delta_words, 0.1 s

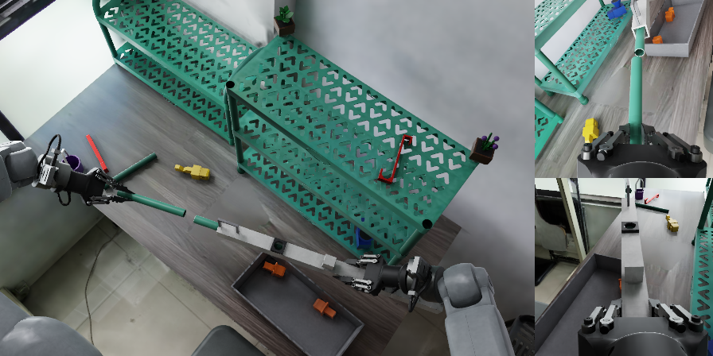R 172 1163 308, -74 61 26, 34 1 94, 34. L -344 1138 492, 74 67 4, -27 34 -90, 17. Camera 1320, 0 90 43, 100 0 0

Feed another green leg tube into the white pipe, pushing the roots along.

R close 34 L right 5 up 1 near 3 cw 1 close 17
